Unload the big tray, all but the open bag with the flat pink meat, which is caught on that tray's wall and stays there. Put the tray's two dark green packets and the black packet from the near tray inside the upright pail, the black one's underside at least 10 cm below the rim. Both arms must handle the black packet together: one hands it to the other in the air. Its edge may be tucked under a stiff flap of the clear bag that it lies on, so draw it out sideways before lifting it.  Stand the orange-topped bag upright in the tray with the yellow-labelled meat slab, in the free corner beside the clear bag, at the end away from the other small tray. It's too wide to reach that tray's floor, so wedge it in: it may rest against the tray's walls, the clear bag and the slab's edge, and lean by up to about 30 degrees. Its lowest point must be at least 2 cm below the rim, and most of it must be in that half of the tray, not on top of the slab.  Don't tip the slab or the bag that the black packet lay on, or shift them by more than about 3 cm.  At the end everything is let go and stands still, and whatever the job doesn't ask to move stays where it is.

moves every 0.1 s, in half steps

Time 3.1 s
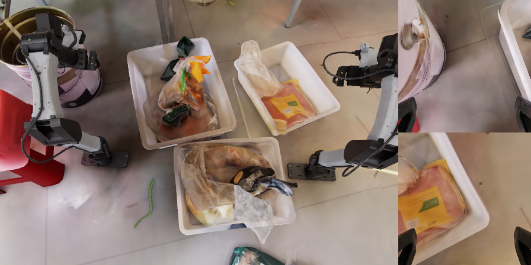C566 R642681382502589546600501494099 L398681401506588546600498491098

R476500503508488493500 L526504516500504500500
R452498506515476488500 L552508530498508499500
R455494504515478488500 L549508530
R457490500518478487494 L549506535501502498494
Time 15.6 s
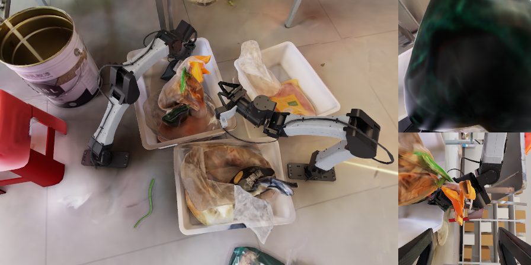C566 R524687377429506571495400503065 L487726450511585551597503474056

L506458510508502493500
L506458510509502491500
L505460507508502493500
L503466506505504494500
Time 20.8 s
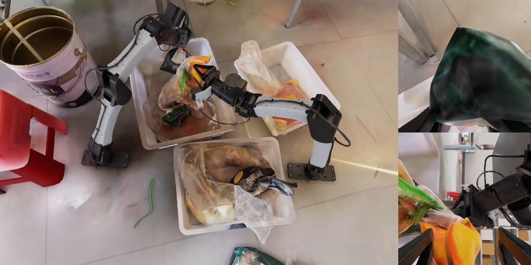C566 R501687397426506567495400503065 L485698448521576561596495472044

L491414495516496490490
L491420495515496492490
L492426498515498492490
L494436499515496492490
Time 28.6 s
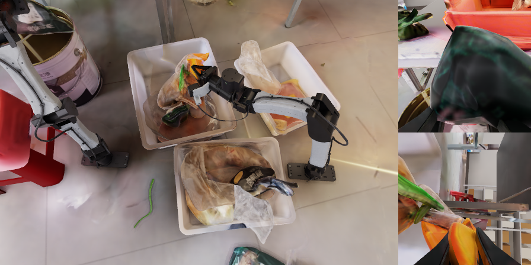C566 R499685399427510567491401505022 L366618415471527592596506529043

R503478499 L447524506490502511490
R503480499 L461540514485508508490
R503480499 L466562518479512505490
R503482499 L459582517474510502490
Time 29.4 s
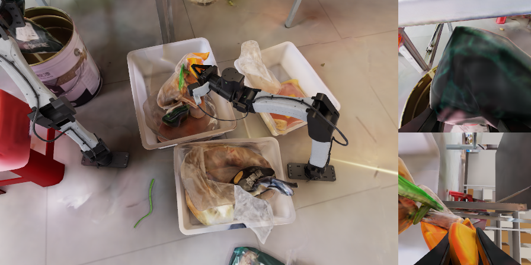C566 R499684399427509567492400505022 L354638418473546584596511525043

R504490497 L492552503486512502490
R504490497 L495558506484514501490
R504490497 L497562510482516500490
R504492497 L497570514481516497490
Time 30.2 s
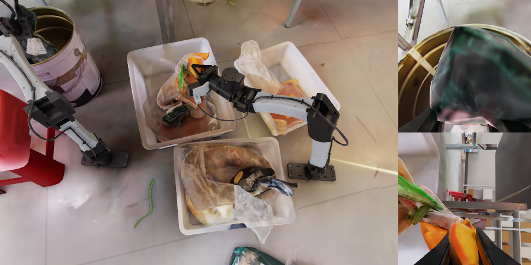C566 R499684399427509567492400505022 L351657422480562576598512517043

R501492498 L498582533480516492490
R501492498 L501580537481516492490
R501492498 L506578537481516492490
R501492498 L503588542480516492490
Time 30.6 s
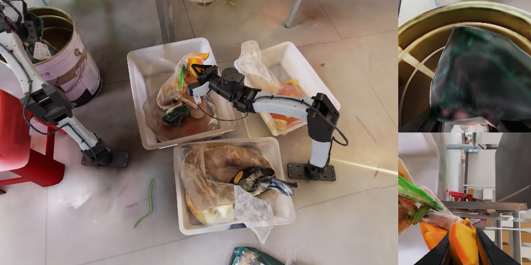C566 R499684399427509567492400505022 L350668427485570570599509512043

R501492498 L501576537484514492490
R501492498 L499580536483514493490
R501494498 L501580537483514493490
R501494498 L502588544483514493490
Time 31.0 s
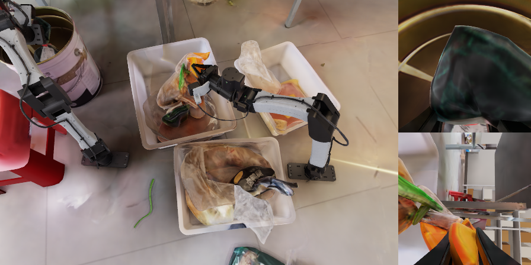C566 R499684399427509567493400505022 L350679432490576565600506507043

L500576534485512494490
L498578530487510495490
L498582530487510495490
L498590533485510494490
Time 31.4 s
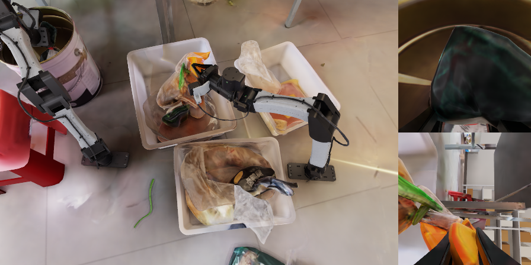C566 R499683399427508567493400505022 L349689437493579560600505505042

L502604530483512493490
L502604526485510494490
L502584517488510496490
L505570507492508498490
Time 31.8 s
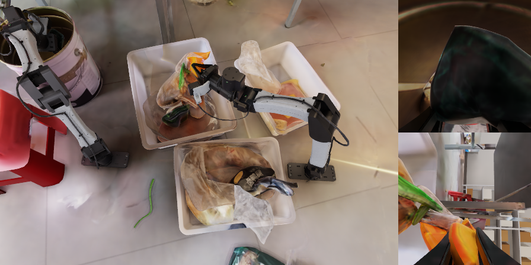C566 R499683399427508567493400505022 L348702442496583556600503502042

L505562503495508497490
L507556499495506497490
L509544496496506498490
L508534497498506499490
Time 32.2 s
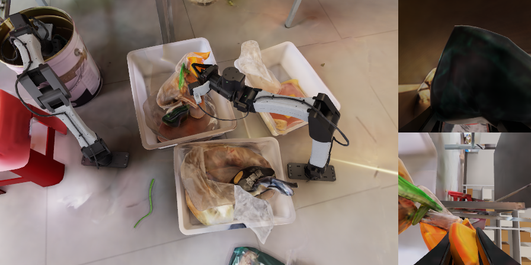C566 R499683399427508567493400505021 L348711442496584554600503502042

L509526496498506499490
L509518496499506497490
L508516497501506498490
L508518497501506498490
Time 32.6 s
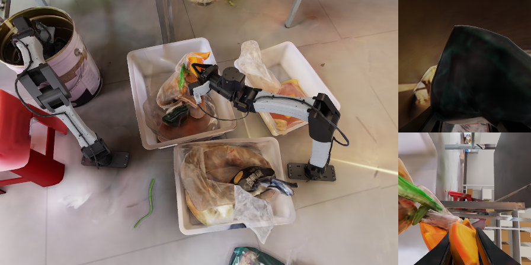C566 R499683399427508567493400505021 L348714442496584554600503502042

L509516496501506498490
L509510496501506498490
L509502496501506498490
L508496497501506498490
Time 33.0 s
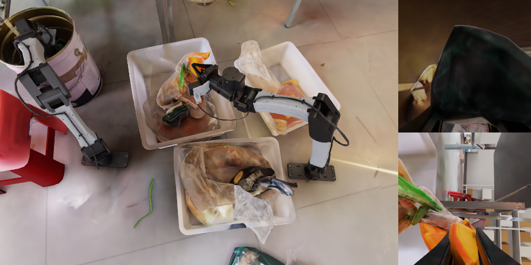C566 R499683399427508567493400505021 L348717442497585553600503502042

L508496497501506498490
L508496497503506499490
L508494497503506499490
L508496497501506498490
L507492499
L505492498
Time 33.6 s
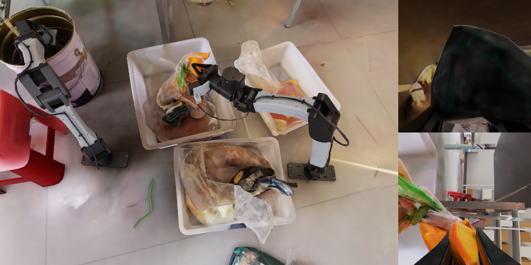C566 R499683399427508567493400505021 L349717442498585553600502500042

L504492497
L501492498
L501492498
L500492500
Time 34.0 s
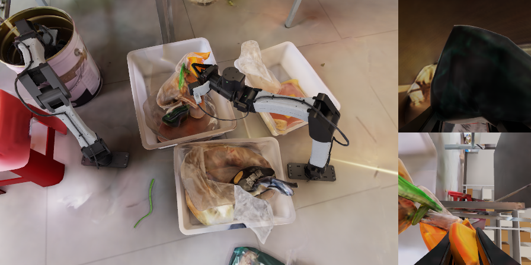C566 R499683399427508567493400505021 L349717442499585553600502499042

L498492499
L499492502
L499492502
L499494502
L497494501
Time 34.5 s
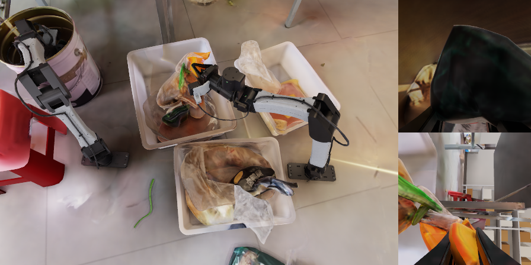C566 R499683399427508568493400505021 L349717441499585553600502499042

L497494501
L499496502
L498498504
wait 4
R500486500
R500470500
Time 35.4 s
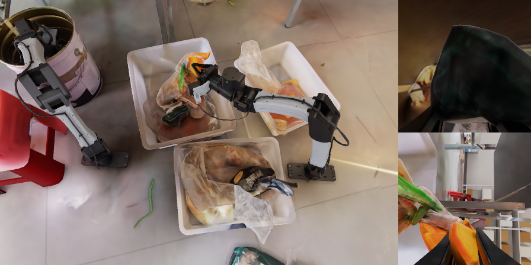C566 R499683399427509568493400505021 L349716442499584554600502499042

R500454500
R501442498
R501448498
R502458496503498506490
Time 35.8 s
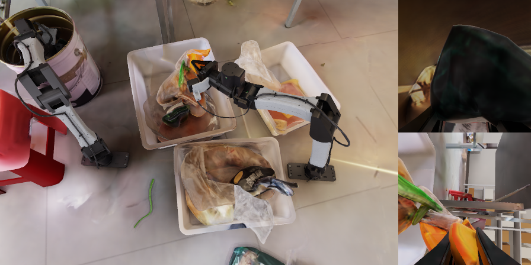C566 R499678399427510568491401506021 L349716442499584554600502499042

R502470496503498506490
R500480496
R499484497
R499484497
R499486497
R499486497
R499486497
R499486497
R501488498
R501488498
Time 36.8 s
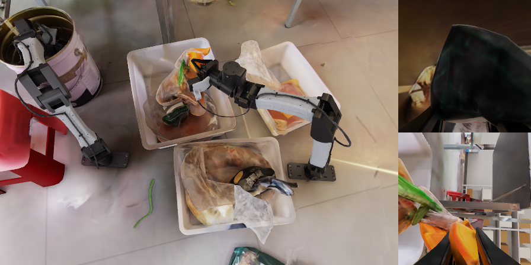C566 R499677399427509567492400505021 L349716442499584554600502499042

R501490498
R500492500
R502496501
R502496501
R502482501
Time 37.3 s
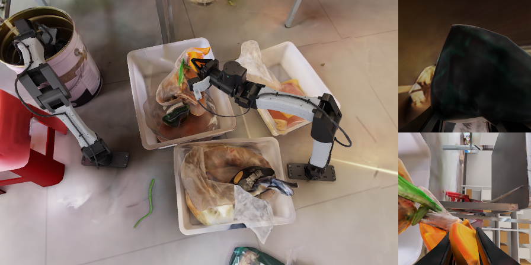C566 R499676399426509567492400504021 L349716442499584554600502499042

R503466499
R504450500
R505448498
R507452499
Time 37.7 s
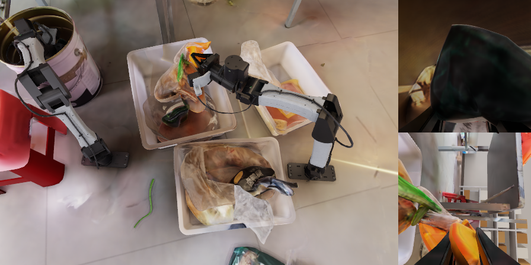C566 R499667399426507567494400504021 L349716442499584554600502499042

R506458501
R504484502
R500512504497502492490
R496538507495502488490
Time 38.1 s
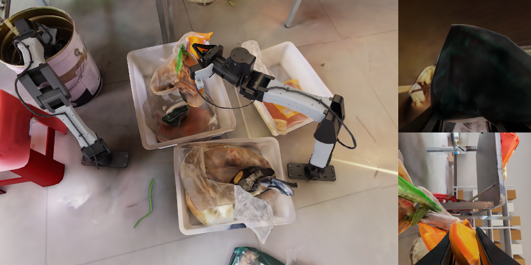C566 R500656398425501567500400501021 L349716442499584554600502499042

R493554510494502486490
R493560510492502485490
R493558510494502486490
R493552510496504486490
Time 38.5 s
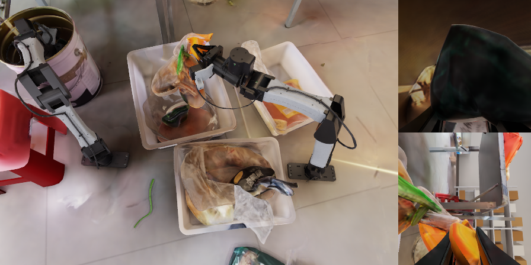C566 R500657398425503566498400503021 L349716442499584554600502499042

R493548510497502489490
R493544510497502489490
R494544508497502489490
R494512508496502491490 L500508500
R494478508497502492490 L500516500
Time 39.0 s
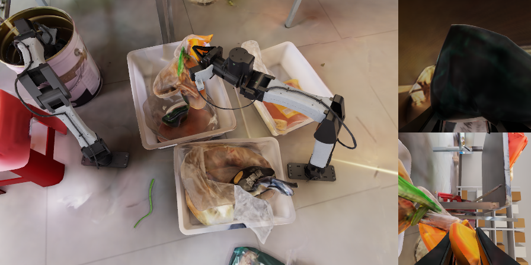C566 R501659397426508566493400505021 L349716442499584554600502499042

R494458508 L501518498
R495416509504502505490 L501518498500500500522
R501386507506502510490 L505522494496500498522
R505394507506502510490 L506524492496500498514
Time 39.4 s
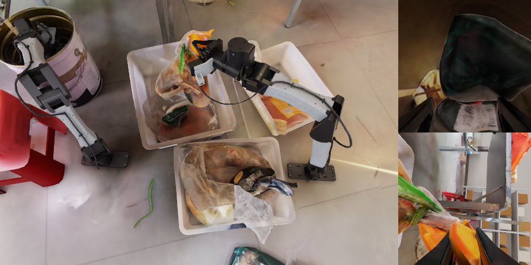C566 R501650397426512566490401506021 L348715443497583556600504499062

R525410513506506510490 L507526488495500497500
R540436523504508505490 L507526488493500496500
R549460530501510498490 L507524486493500496500
R565468532502510496490 L506516489
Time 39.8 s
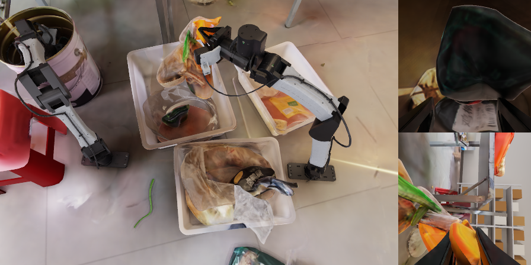C566 R507641400428510569491401506021 L349717442498584555600503499062

R577454525504510500490 L505512491
R586434513507508504490 L502502496
R600424503508508506490 L500478487
R607420495510508507490 L501456476
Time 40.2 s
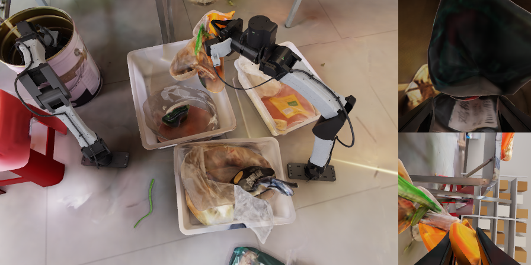C566 R518638407434512574489401506021 L350719440500586552600501499062

R603428493510506507490 L502434474
R598450495507506504490 L497402476511502506500
R589474502505506498490 L491380477516502508500
R580494506501506494490 L490374477516502508500
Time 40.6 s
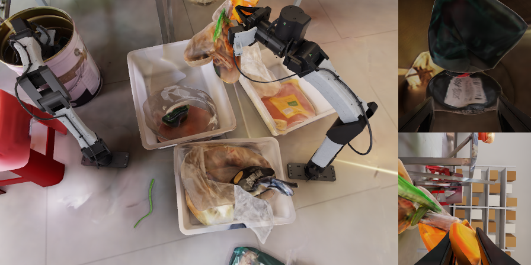C566 R535627407438505578494400502021 L352710434501587549600499500062

R576506510499506493490 L500374478518506509500
R575508512501506494490 L509380482519508508500
R577502509503506495490 L516384482519508508500
R554498501 L510406489517508507500
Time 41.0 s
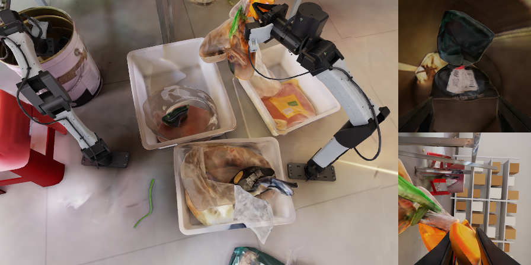C566 R548627411443506582492400502021 L354696430501585553600500499062

R555494499504502497490 L515408488517508507500
R560496498502502496490 L522406484517508507500
R569500502502504496490 L528396481519510508500
R553504503 L523406487519508508500
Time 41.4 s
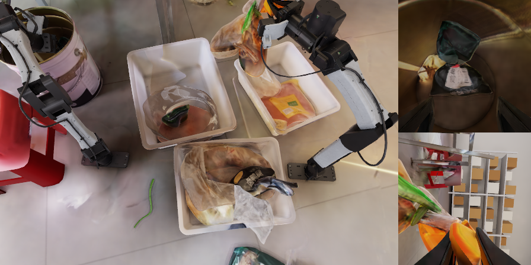C566 R559624412446504584493400501021 L357686427501583556600500497062

R554508506500504496490 L532408487520510508500
R559512508500506496490 L541412483520512506500
R567516510500506496490 L548406478518512505500
R549516505498504495490 L541416486517512507500
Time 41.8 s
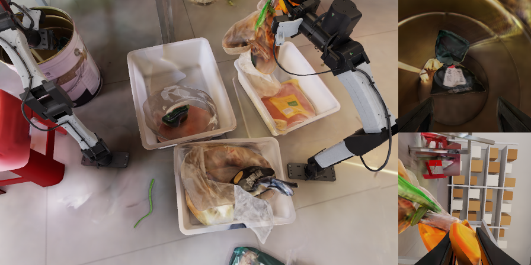C566 R570624413452504587493400500021 L361676423501580560600502495062

R551514506501504494490 L547418484519512508500
R555514506501504494490 L554424479517514507500
R565518509501504494490 L564420473517514507500
R547516509501502494490 L549428480517512507500
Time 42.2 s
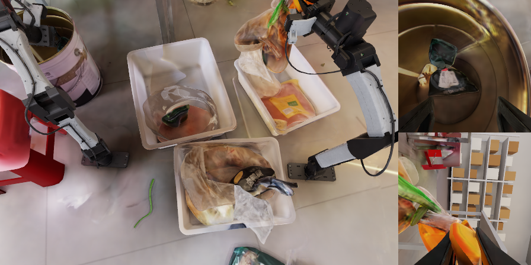C566 R581623415456503590492400500021 L369667420503577563599504491062

R549518510499504493490 L558438476515514506500
R553522512499504493490 L567454472509516505500
R561526512499504493490 L581458466506518505500
R545524510499502493490 L559464474506512505500
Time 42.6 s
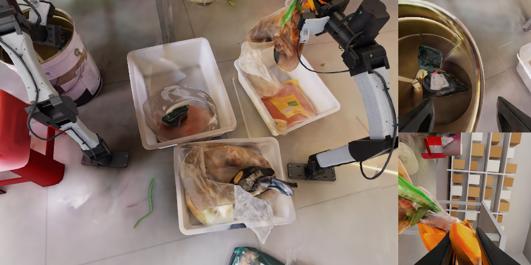C566 R592624416462503592491400500021 L380661416507575565598506482062

R546524511499502493490 L555476472504512505500
R550528513499502493490 L560490468500512504500
R561532514497504492490 L574500462497514505500
R544530512497502492490 L554500470497510505500
